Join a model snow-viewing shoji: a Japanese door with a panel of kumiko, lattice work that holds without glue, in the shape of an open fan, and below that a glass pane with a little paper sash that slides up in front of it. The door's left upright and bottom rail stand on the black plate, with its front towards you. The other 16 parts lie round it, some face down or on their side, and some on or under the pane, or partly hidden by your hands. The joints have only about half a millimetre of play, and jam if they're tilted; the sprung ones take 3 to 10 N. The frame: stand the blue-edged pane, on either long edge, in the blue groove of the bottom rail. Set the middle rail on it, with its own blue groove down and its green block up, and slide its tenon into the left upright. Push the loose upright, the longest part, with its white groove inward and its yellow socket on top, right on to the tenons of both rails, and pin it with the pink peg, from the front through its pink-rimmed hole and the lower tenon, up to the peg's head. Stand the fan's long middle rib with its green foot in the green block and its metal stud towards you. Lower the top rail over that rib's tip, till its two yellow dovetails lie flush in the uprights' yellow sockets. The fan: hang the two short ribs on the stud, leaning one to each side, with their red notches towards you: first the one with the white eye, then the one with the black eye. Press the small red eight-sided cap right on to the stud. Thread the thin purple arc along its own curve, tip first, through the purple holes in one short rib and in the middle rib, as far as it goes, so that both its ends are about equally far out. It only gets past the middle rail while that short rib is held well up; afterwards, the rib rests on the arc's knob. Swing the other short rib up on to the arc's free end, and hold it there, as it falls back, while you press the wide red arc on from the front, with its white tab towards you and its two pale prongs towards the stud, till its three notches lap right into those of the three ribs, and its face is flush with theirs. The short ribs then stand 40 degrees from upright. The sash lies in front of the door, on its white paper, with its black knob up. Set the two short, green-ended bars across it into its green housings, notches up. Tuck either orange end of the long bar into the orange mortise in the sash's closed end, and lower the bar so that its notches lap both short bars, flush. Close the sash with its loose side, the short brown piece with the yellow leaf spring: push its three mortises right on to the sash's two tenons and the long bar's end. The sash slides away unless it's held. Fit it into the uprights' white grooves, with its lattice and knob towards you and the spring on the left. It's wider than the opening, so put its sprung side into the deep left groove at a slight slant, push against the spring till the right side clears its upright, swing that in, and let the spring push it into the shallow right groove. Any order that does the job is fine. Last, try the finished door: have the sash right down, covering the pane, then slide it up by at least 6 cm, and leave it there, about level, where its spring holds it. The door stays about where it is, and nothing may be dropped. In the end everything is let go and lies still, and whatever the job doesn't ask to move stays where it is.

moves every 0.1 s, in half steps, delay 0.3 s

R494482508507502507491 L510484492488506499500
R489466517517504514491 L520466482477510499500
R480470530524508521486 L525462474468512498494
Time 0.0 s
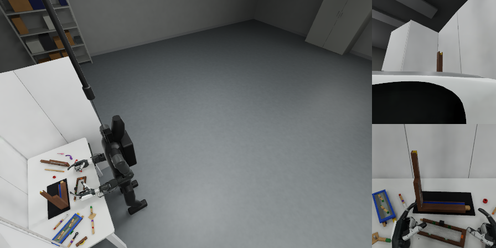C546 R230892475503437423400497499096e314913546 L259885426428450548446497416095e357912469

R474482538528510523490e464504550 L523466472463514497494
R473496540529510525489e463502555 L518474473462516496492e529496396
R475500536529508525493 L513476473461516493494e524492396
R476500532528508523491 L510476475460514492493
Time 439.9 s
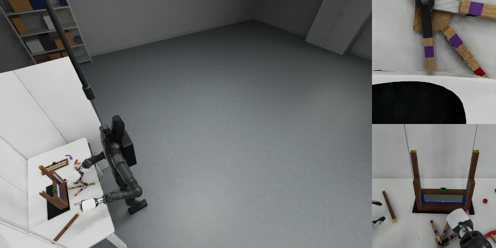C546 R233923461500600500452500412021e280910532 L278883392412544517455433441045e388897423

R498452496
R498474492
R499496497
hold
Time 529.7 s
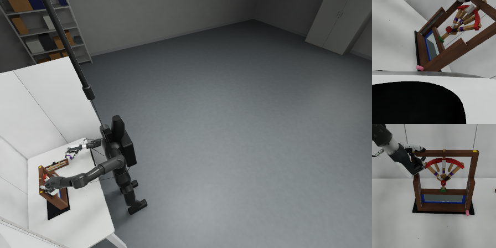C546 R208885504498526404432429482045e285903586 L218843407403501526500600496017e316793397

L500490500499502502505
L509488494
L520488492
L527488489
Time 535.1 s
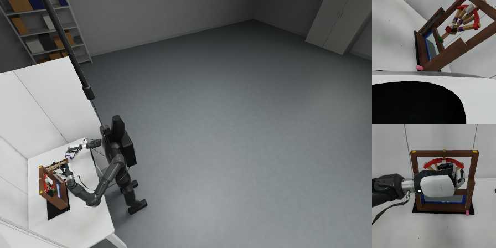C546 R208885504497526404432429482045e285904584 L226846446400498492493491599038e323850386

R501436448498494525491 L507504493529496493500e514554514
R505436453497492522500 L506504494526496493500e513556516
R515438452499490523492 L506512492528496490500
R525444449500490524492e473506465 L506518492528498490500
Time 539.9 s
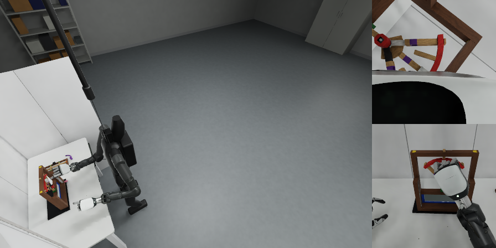C546 R219849429438521424535421450000e268902518 L276882393412545516454431444043e383901427

L511508495
L506502499
L504502498
L504502498
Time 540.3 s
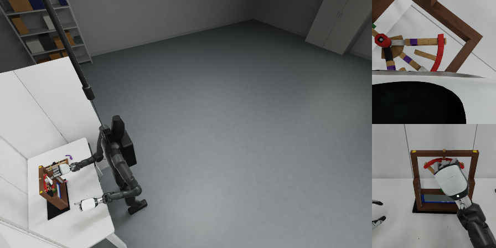C546 R219849429438521424535421450000e268902518 L278882393412544517455432442043e385901428

L504502498
L502502497
hold
hold
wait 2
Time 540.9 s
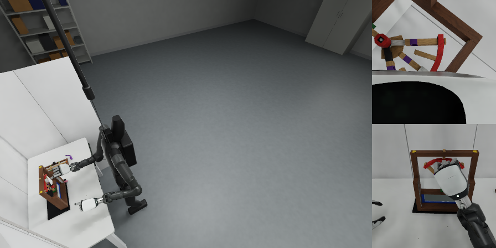C546 R219849429438521424535421450000e268901518 L278883393412544517455433441043e386901428

R489502495
R481504489
R479504488
R482496490
R484494492
R489494495
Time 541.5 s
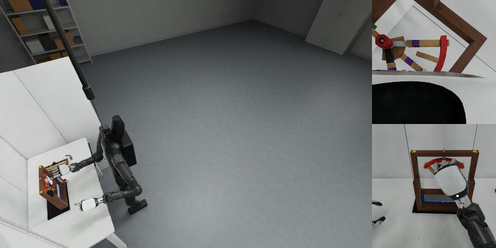C546 R217851427438522424535422449000e267901517 L278883393412544517455433441043e386901428

R489494495
R487494494
R491494496
R488494497
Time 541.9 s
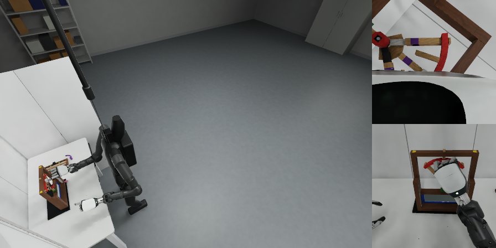C546 R215851426438522424535422449000e265899516 L278883393412544517455433441043e386901428

R486496495
R488496497
R491496499
R493496500
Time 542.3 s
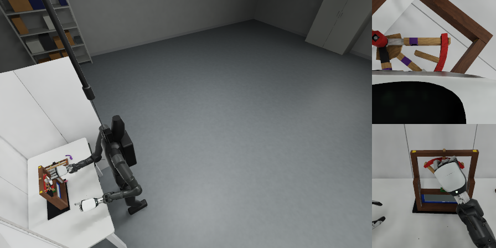C546 R213850425438521424536422449000e264899515 L278883393412544517455433441043e386901428

R494496501
R494496501
R496496499
R496496499
R496496499
R496496499
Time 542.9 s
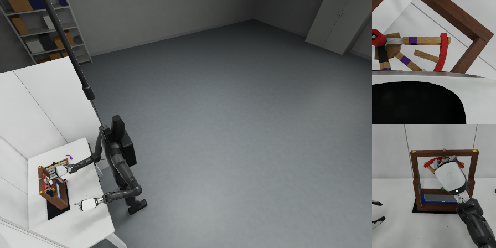C546 R213850425439521424536421450000e264898515 L278883393412544517455433441043e386901428

R496496499
R496496499
R496496499
R496496499
R496496499
R496496499
R496496499
R508498506
R517500511
R522502515501500498500
R518506510
R517506507
R517506507
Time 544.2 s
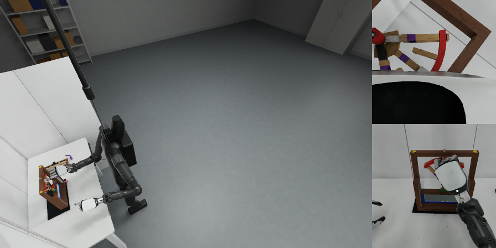C546 R214849427438521424534420450000e265899516 L278883393412544517455433441043e386901428

R517506507
R516506508
R518506510
R516506506
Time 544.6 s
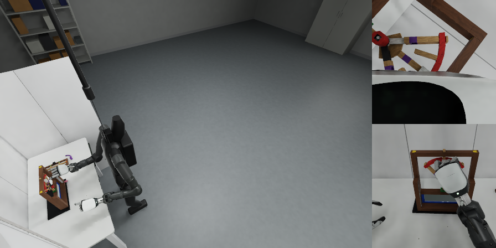C546 R217849428438521424534421450000e267901517 L278883393412544517455433441043e386901428

R511506502
R504504501
R504504501
R504504501
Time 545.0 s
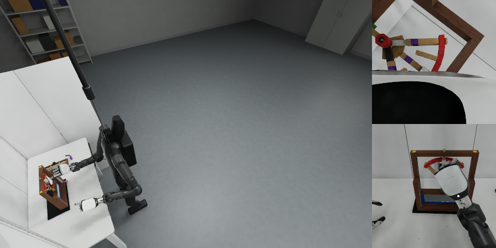C546 R219850429438521424534421450000e268902518 L278883393412544517455433441043e386901428

R504504501
R503504499
hold
hold
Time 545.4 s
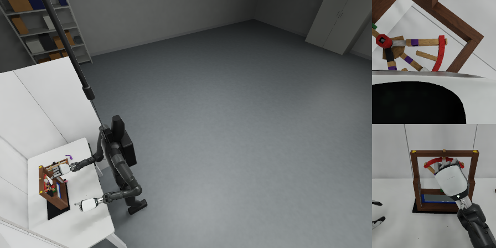C546 R219850429438521424534421450000e268902518 L278883393412544517455433441044e386901428

hold
R498526513503498492514
R495554525504498483505
R492560530505498482500
R491562535505498482505
R490560544502498479506
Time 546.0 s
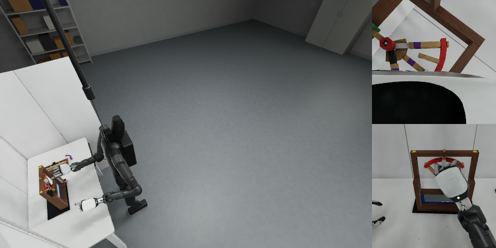C546 R219854431440525424532420449003e270903521 L278883393412544517455433441044e386901428

R488564547503498478500
R487562552502498475505
R488556557502496475505
R486552556501498477500
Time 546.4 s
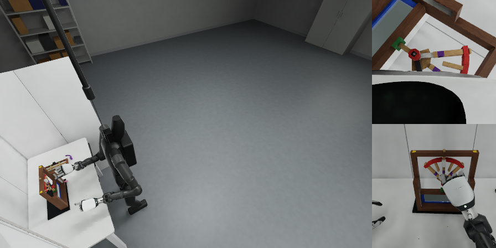C546 R218866437446535423522418447003e274907528 L278883393412544517455433441044e386901428

R485548562502498475507
R485544565500496471507
R484532556500498478505
R480528559501498477508
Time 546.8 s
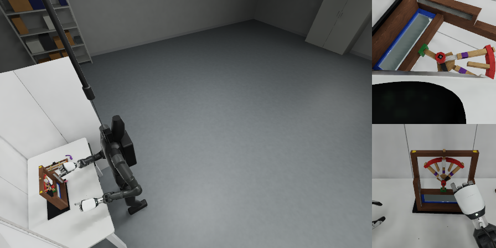C546 R217876447456544422509416447005e278910537 L278883393412544517455433441044e386901428

R478524565500496471508e486498568
R479516556501498481506e481494560
R476512554503496481508
R474510560505492472508
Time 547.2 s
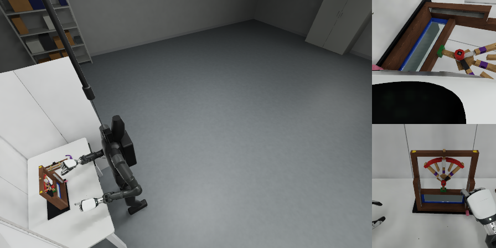C546 R214882458469551420495415448010e278911546 L278883393412544517455433441044e386901428

R474502550505498482506e469484556
R466498550508500484509e456474562
R465500551511494476509
R452502564518494473511
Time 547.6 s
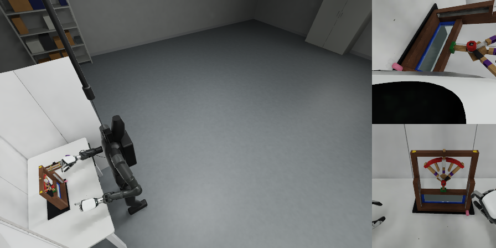C546 R210884468479557421484418445015e273909558 L278883393412544517455433441044e386901428

R445498567523496477509
R446502565525498481510e433438571
R449504565526500483508e436432570
R464506543518502491506
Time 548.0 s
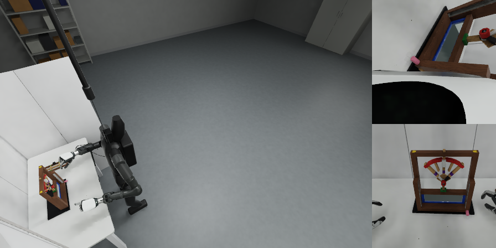C546 R204887479497569427470430435024e265902570 L278883393412544517455433441044e386901428

R469512542520502492505
R471520550522502486505
R471512546519504489505
R469512549518504491500e473452540
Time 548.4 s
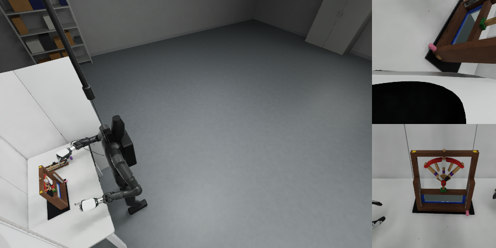C546 R197889488505578438465443426028e256893580 L278883393412544517455433441044e386901428

R473518554519504489500e474444543
R470518555520506492500
R475520555521506490500
R478524558522506488500
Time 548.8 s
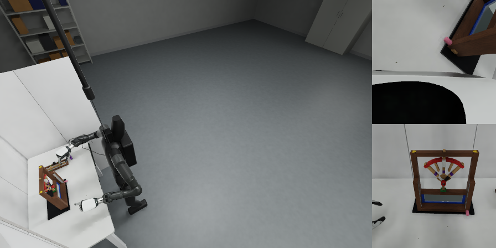C546 R193894498511586450459458419029e252885586 L278883393412544517455433441044e386901428

R477524559521506490500
R481524560518506491500
R485526558518508491500
R488526554517508490500e494460527
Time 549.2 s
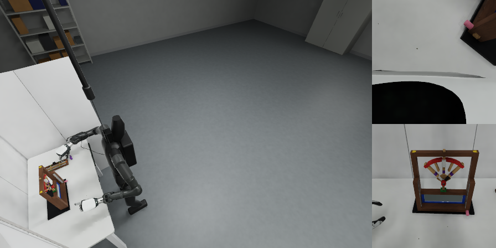C546 R189899509515592463453474416029e249878592 L278883393412544517455433441044e386901428

R492522540513506492500e492462523
R491518538511504495500
R494512527508504496500
R494510523505504496500
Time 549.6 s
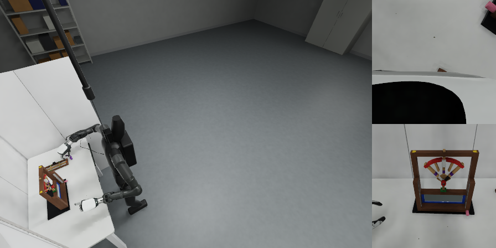C546 R187905519520594473449487415029e248873596 L278883393412544517455433441044e386901428

R497510519505502496500
R496508517
R497508515504502498500
R498508513505502496500e494480508
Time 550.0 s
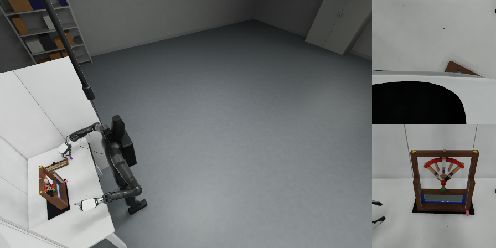C546 R186907523521595477447491416029e248870598 L278883393412544517455433441044e386901428

R498508513e493476510
R495504514504502498500
R494498508
R494496501
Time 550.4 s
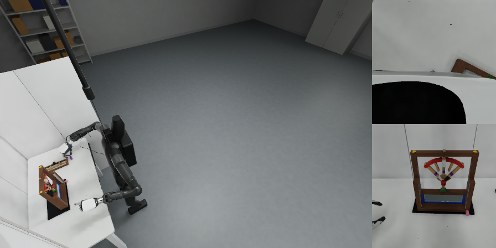C546 R187910526524595481447496415029e248868599 L278883393412544517455433441044e386901428

R496496499
R497494498
R497494498
R497494498
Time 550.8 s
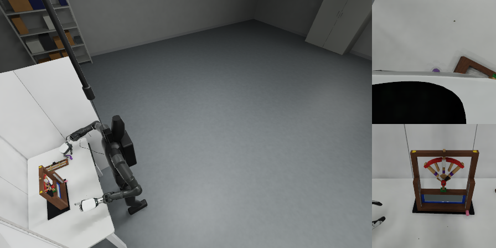C546 R186910528524595482446497416029e248866600 L278883393412544517455433441044e386901428

R498496499
hold
hold
hold
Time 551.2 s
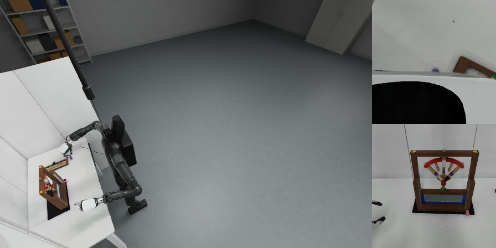C546 R186910527524595481446497416029e247866600 L278883393412544517455433441044e386901428

hold
R499514497
R499526497
R501532496499500502500
R503528495
R505520496
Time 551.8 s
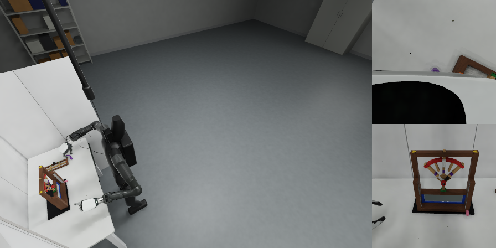C546 R185911527523595481446497416030e248867599 L278883393412544517455433441044e386901428

R504518498
R504518498e497496501
R504520498e497496501
R503520499501500498493
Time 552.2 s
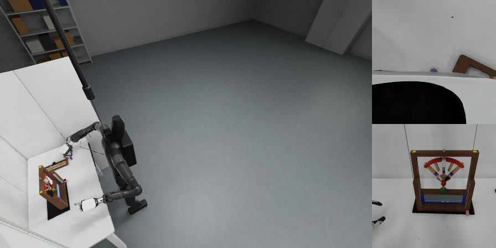C546 R185914527523595480445495416030e248869599 L278883393412544517455433441044e386901428

R495514497500500500493
R495508497
R498506496
R501502496
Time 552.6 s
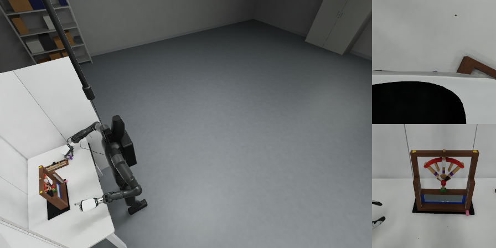C546 R186918527524595480445496416030e248869598 L278883393412544517455433441044e386901428

R502502497
hold
R501502498500500500473
R502502497500500500473
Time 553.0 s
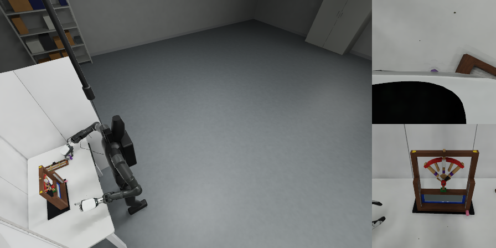C546 R185918527524595480445496417029e248869598 L278883393412544517455433441044e386901428

R501502498500500500487
R501502498500500500487
R501502498500500500487
hold
